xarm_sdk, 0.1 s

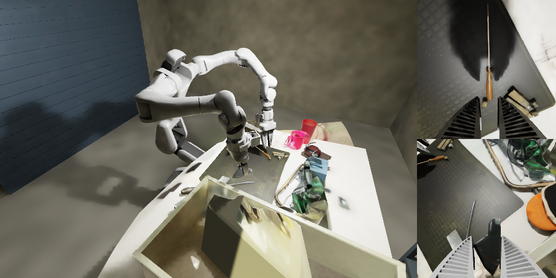R 326 -336 225, 12 31 -94, 67 -73 -16, 44. L 410 97 85, 18 -18 -97, 68 73 -1, 29. Base. Camera 422 -1083 900, -28 78 -56, 94 33 0
right.set_servo_cartesian([325.5, -336.2, 225.3, -170.6, -17.3, 39.5])
right.set_gripper_position(309)
left.set_servo_cartesian([409.5, 97.4, 85.2, -179.5, 14.4, 137.3])
left.set_gripper_position(204)
base.move(0.0, 0.0, 0.0)

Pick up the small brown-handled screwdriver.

right.set_gripper_position(265)
left.set_servo_cartesian([409.4, 97.5, 84.7, -179.5, 14.4, 137.3])
left.set_gripper_position(215)
base.move(-0.1, 0.3, 0.0)
